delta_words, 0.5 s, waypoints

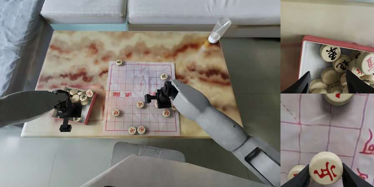R 117 776 248, -15 99 -5, -8 3 100, 45. L -350 733 173, -14 99 -6, -99 -14 -4, 52. Base. Head 8 68. Camera 822, 0 93 38, 100 0 0

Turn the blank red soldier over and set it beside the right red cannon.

R down 1 near 1 tipaway 0 close 6 L left 7 down 20 near 4 tipaway 3 cw 3 tipleft 1 close 1
